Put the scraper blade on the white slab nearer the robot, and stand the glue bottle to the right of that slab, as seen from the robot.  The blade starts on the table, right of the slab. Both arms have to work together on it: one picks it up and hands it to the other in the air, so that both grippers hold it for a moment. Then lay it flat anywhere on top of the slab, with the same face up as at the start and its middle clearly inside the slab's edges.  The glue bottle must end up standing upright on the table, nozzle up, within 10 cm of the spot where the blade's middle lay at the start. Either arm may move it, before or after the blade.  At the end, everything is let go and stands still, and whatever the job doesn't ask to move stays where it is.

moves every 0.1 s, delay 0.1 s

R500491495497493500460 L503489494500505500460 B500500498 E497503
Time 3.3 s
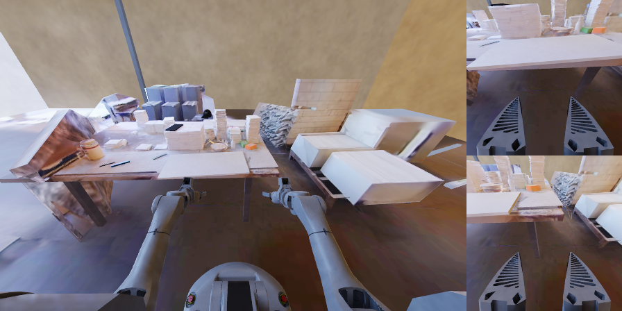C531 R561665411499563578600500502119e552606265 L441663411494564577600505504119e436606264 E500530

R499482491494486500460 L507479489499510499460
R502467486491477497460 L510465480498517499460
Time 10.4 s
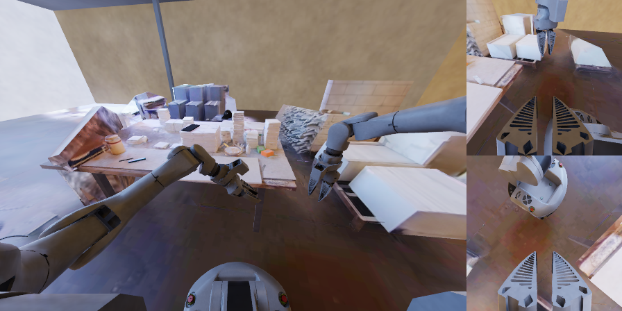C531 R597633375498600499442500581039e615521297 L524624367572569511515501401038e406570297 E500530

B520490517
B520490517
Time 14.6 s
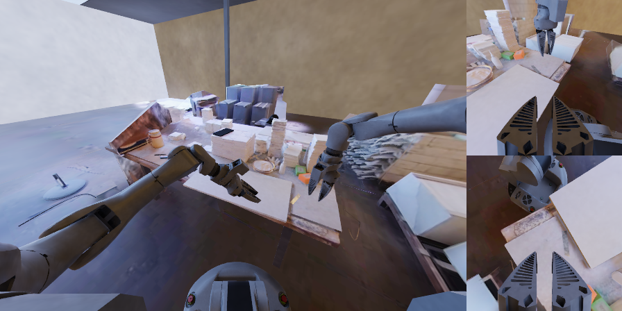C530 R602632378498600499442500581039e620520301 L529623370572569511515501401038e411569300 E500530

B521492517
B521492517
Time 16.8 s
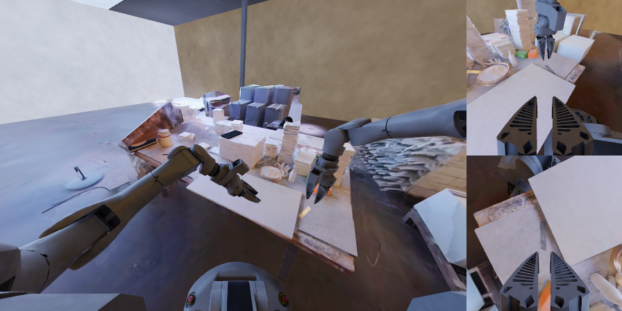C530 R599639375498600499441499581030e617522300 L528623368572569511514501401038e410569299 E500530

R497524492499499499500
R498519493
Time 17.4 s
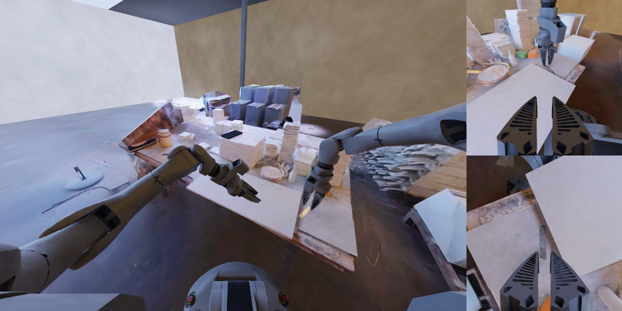C530 R597647374498600499440500580030e616525301 L528623368572569511514501401038e410569299 E500530

R503503498
R503503498
R502502498
R501501499
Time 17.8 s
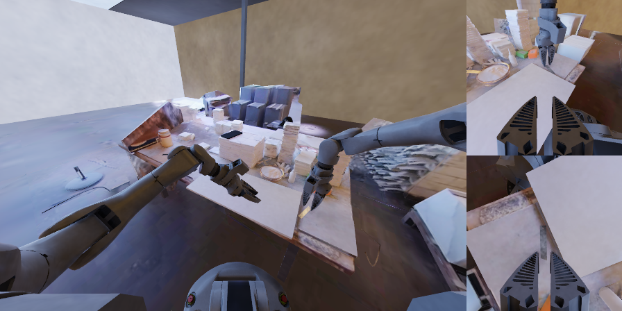C530 R597647373498600499440500580030e616525301 L528623368572569511514501401038e410569299 E500530

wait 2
R500502499500498500500
R500503499500496500500
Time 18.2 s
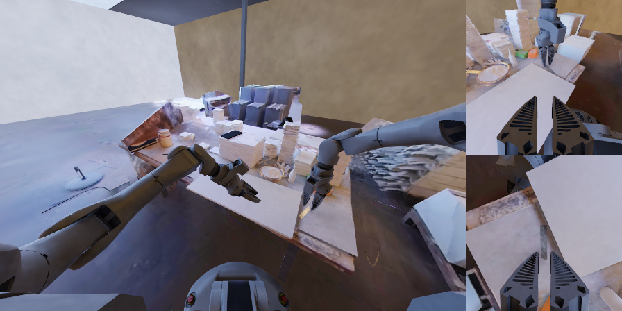C530 R597648373499600499440500580030e616525301 L528623368572569511514501401038e410569299 E500530

R500504499
R500503500
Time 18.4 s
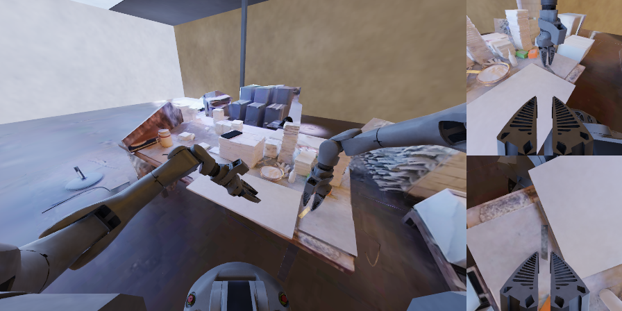C530 R597648373499600499438500578030e616526301 L528623368572569511514501401038e410569299 E500530

R500503499
R499503500
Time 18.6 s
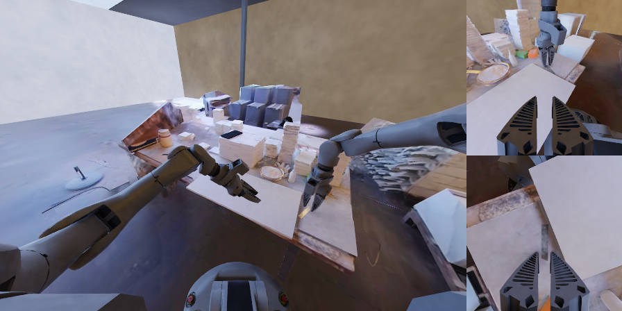C530 R598649373499600499438500578030e616526301 L528623368572569511514501401038e410569299 E500530

R499503500
R499502500
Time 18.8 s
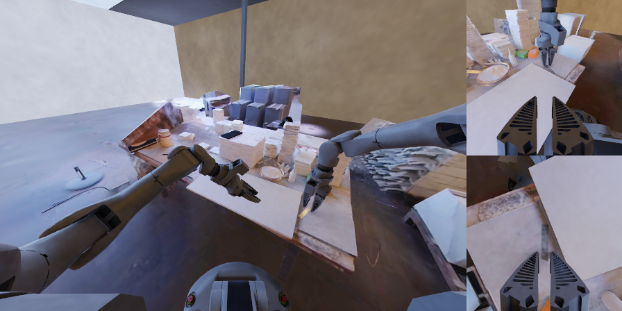C530 R598650373499600498438501578030e616526301 L528623368572569511514501401038e410569299 E500530

hold
hold
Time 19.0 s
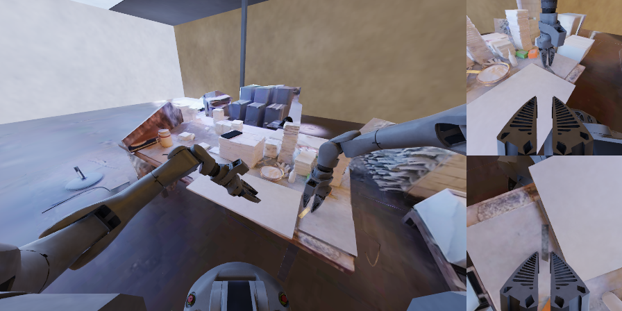C530 R598650373499600498438501578030e616527301 L528623368572569511514501401038e410569299 E500530

hold
hold
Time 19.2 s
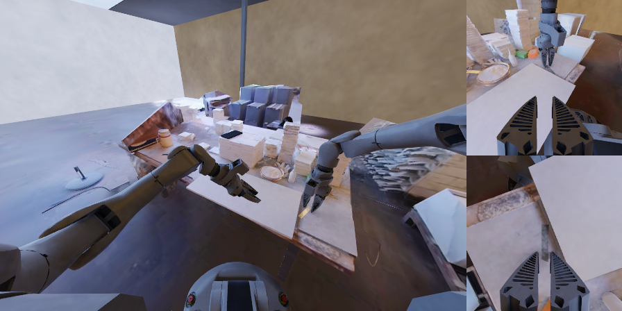C530 R598650373499600498438501578030e616527301 L528623368572569511514501401038e410569299 E500530

hold
R499501500
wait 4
R500500500500500500484
R500500500500500500484
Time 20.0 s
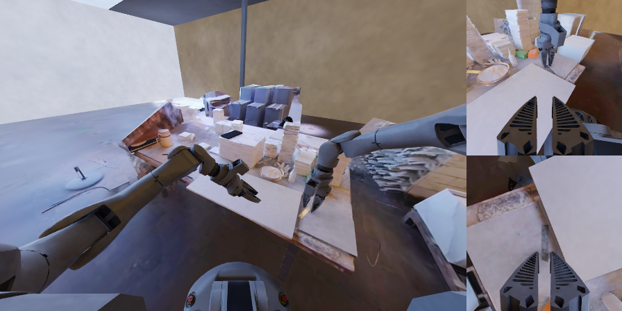C530 R598650373499600498438500578025e616527301 L528623368572569511514501401038e410569299 E500530

R500500500500500500494
hold
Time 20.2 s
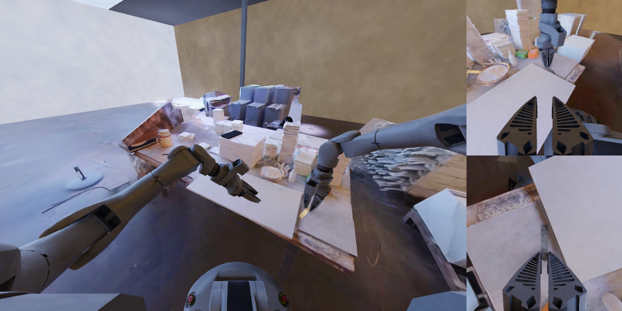C530 R597650373499600498437500578016e616527301 L528623368572569511514501401038e410569299 E500530

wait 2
R500493500500501500500
R500485500500502500500
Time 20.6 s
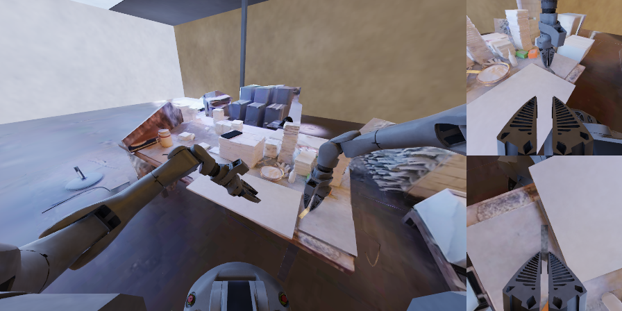C530 R597650373499600498437501578016e616526301 L528623368572569511514501401038e410569299 E500530

R496472502501505501500
R492464502501508501500
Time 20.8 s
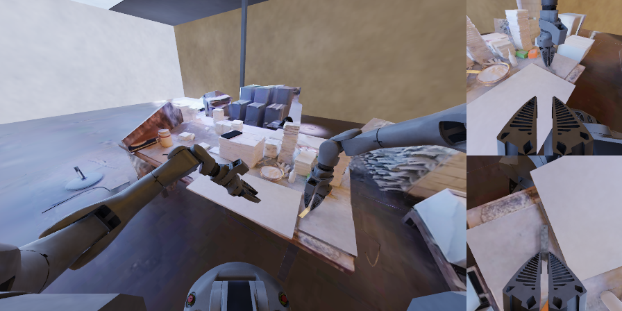C530 R597647372499600498439501579016e617525300 L528623368572569511514501401038e410569299 E500530

R476471501500511502500
R461481501499513504500
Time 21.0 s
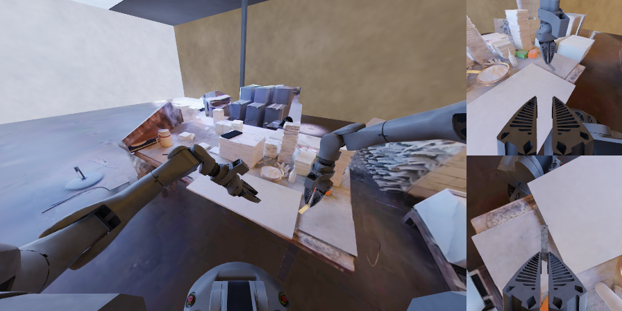C530 R594641372498600498444500583016e618522299 L528623368572569511514501401038e410569299 E500530

R452488501498514505500
R446488505499514505500
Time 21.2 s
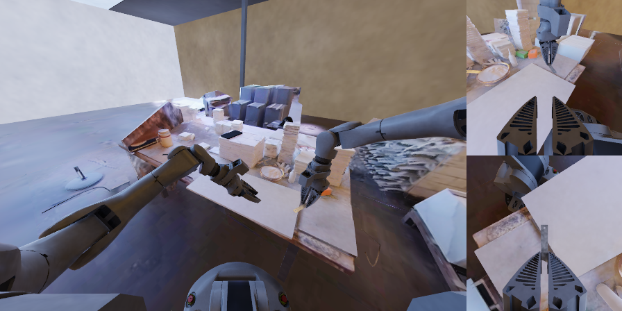C530 R587639370495600496453501588016e617521300 L528623368572569511514501401038e410569299 E500530

R445490504500513505500
R445491503500513505500
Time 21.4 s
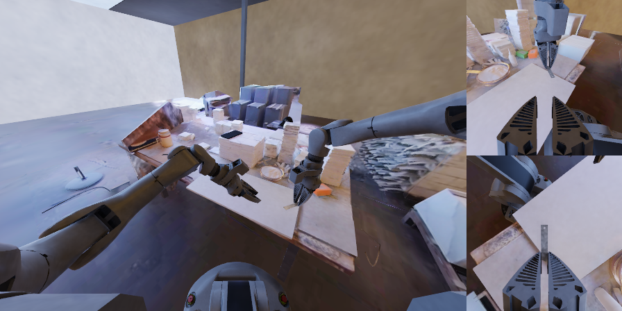C530 R577638370491599495462501593016e615520302 L528623368572569511514501401038e410569299 E500530

R446491502500513506500e486494513
R446492502500513506500
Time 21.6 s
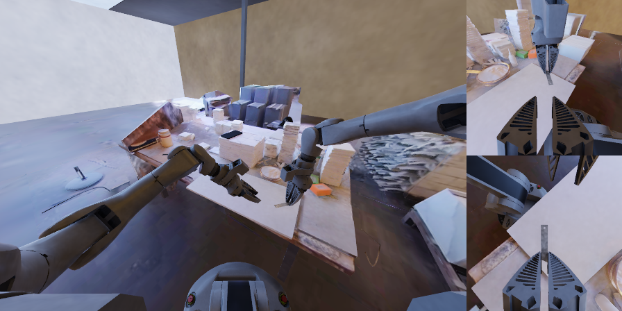C530 R566637370487599496472501596016e613519305 L528623368572569511514501401038e410569299 E500530

R458491503500510504500
R466491504500508503500
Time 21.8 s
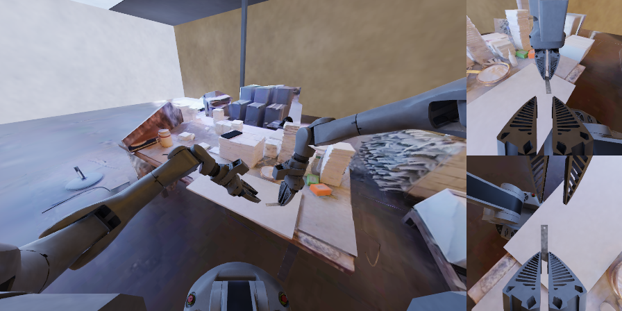C530 R557636369483599496480500598016e610518307 L528623368572569511514501401038e410569299 E500530

R480494503501504502500
R489495504
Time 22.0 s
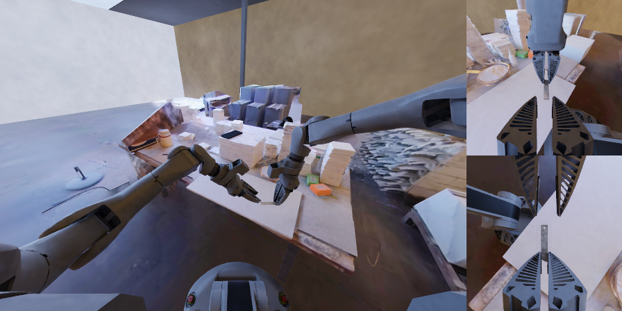C530 R552636369482598497485501599016e609518308 L528623368572569511514501401038e410569299 E500530

R493495504
R494494505
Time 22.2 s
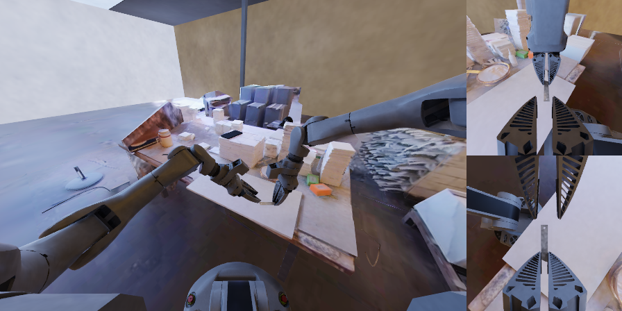C530 R551636369482598497485500599016e609518308 L528623368572569511514501401038e410569299 E500530

R494494504
R494494504
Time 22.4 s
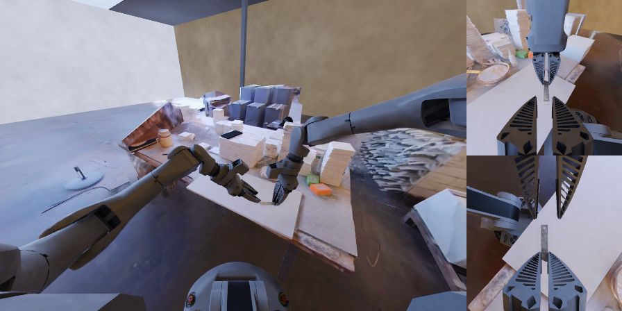C530 R551636369482598497485500599016e609518308 L528623368572569511514501401038e410569299 E500530

R496496503
R497497502
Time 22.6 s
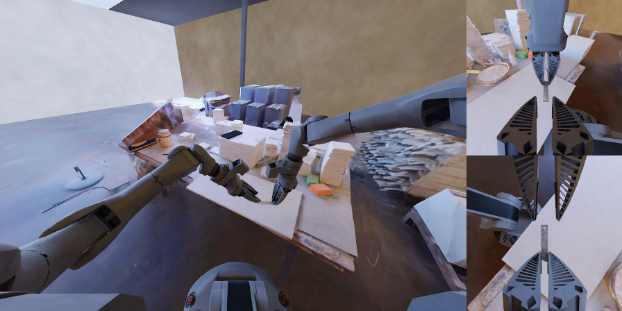C530 R551635370481598498485500599016e609518308 L528623368572569511514501401038e410569299 E500530

R498498502
hold
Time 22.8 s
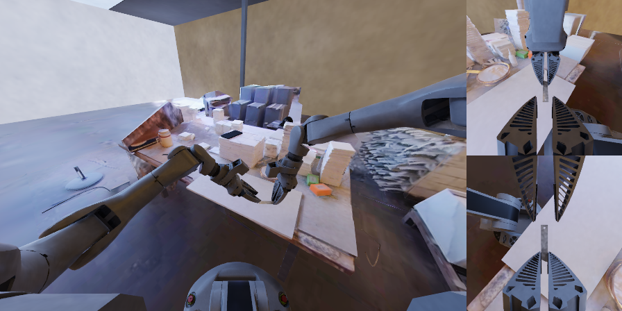C530 R550635370481598498485499599016e609518308 L528623368572569511514501401038e410569299 E500530

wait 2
L503504500
L507508500
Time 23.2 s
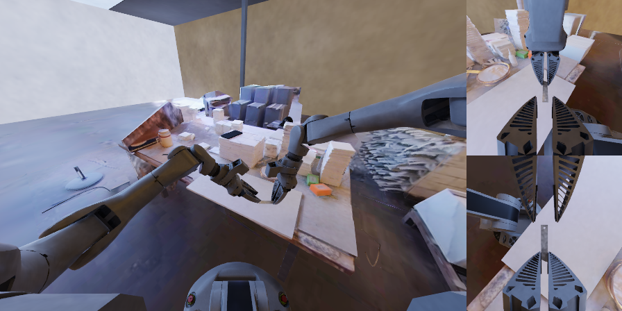C530 R550635370481598498485499599016e609518308 L529623368572569511514501401038e410569300 E500530

L510513501
L512516502
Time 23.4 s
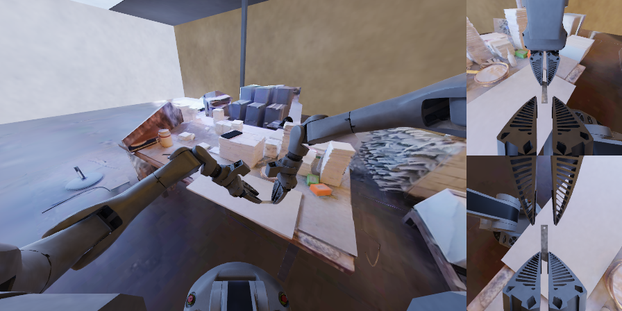C530 R550635370481598498485499599016e609518308 L530625368572569510514501401038e412570300 E500530

L512516502
L511514501
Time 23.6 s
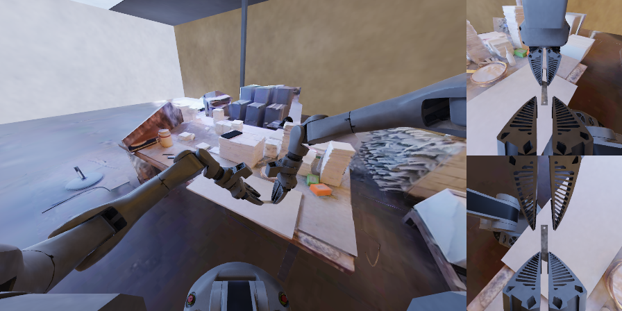C530 R550635370481598498485499599016e609518308 L533628369572569510514501401038e414571300 E500530

L506508501
L502503501
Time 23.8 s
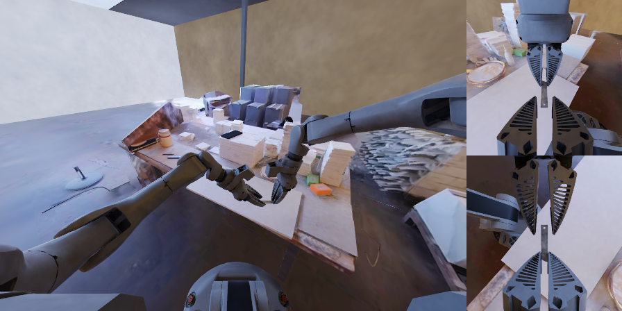C530 R550635370481598498485499599016e609518308 L535630369572569510514501401038e415572301 E500530

L500502501500499500474
L500501501500499500474
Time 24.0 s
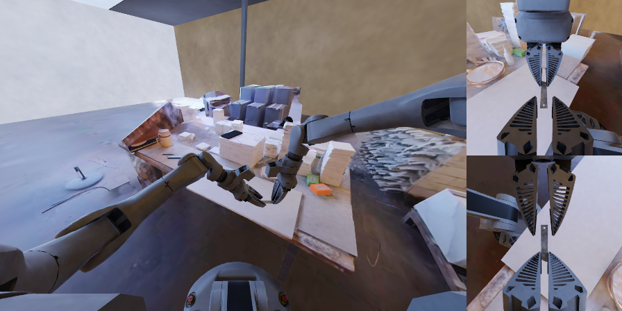C530 R550635370481598498485499599016e609518308 L535631369572568510514500401031e415572301 E500530

L500501501500500500489
hold
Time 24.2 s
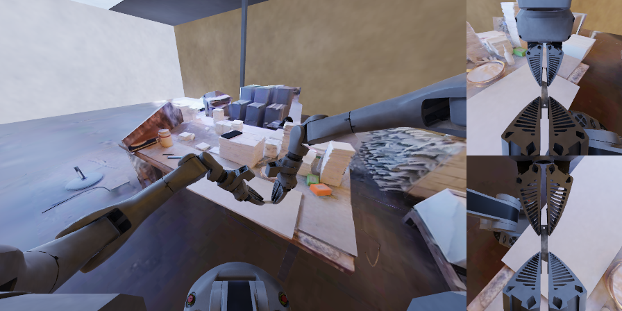C530 R550635370481598498485499599016e609518308 L535631369572568511514501401017e415572301 E500530

hold
hold
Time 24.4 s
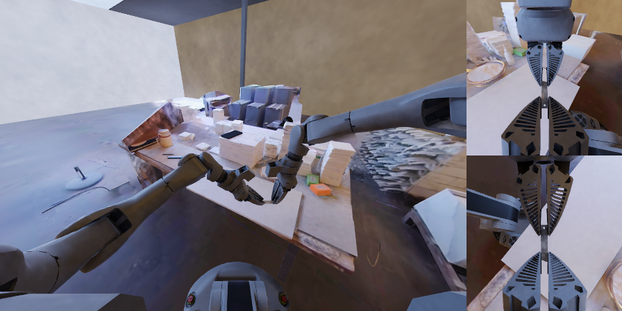C530 R550634370481598498485499599016e609518308 L535631369572568511514501401017e415572301 E500530

L500500500500500500506
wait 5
R500500500500500500540
R500500500500500500540
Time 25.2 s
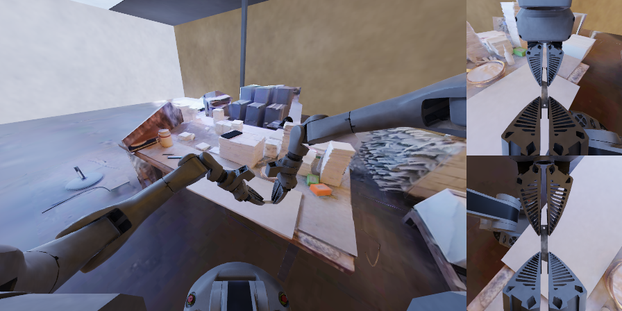C530 R550634370481598498485499599024e609518308 L535631369572568511514501401017e415572301 E500530

R505493501499504502531 L500505501
R510486502499508504513 L499510502500500498500
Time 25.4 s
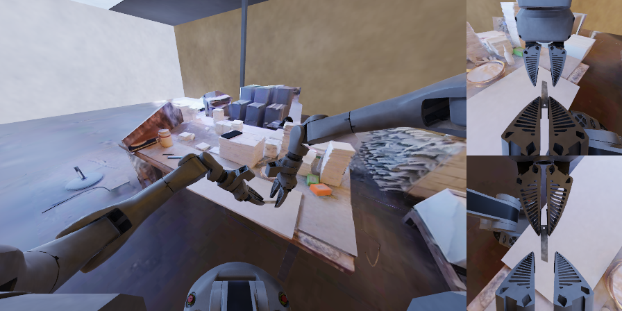C530 R550634370480598498486500599055e609518308 L535631369572568511514501401017e416572300 E500530

R524477512500518508505 L499518502
R535472520500526511500 L499523502501499498500
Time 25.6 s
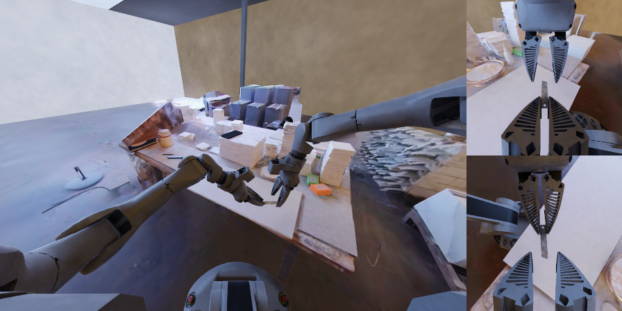C530 R552631371476597499494500600063e612518305 L535634369573567510514500401017e416573300 E500530

R543480531501528511500 L500522502
R545490538502528510500 L500519500
